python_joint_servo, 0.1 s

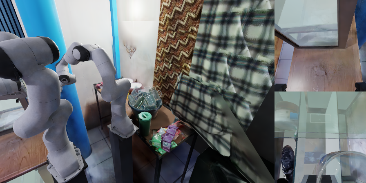R joints 14 30 7 -106 118 126 -10, 646 137 85, 39 91 -12, -4 -12 -99, 4. L joints 13 -29 7 -160 12 154 63, 398 359 135, 35 17 -92, -9 -97 -21, 78. Camera -681 242 590, 63 -61 -47, -69 -72 0
right.servo_j([0.239, 0.529, 0.129, -1.856, 2.053, 2.208, -0.171])
right.gripper.move(0.004)
left.servo_j([0.234, -0.507, 0.123, -2.797, 0.215, 2.686, 1.096])
left.gripper.move(0.078)

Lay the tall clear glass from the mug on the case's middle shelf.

right.servo_j([0.242, 0.533, 0.130, -1.850, 2.056, 2.210, -0.172])
right.gripper.move(0.000)
